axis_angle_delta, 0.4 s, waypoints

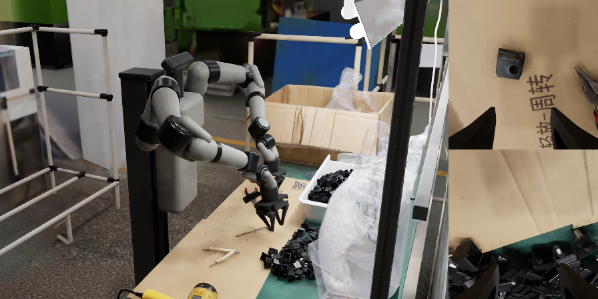R 429 -107 71, 24 -3 -97, 41 91 7, 46. L 342 137 70, -2 1 -100, -96 28 2, 42. Base. Camera 767 -1520 860, -32 88 -34, 94 34 0

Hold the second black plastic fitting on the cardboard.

right position: 3.1 3.6 -1.0; rotation: -0.12 -0.15 0.98 26.5; gripper: 4.5
left position: 0.9 -1.8 -0.5; rotation: -0.10 -0.13 -0.99 7.0; gripper: 4.2
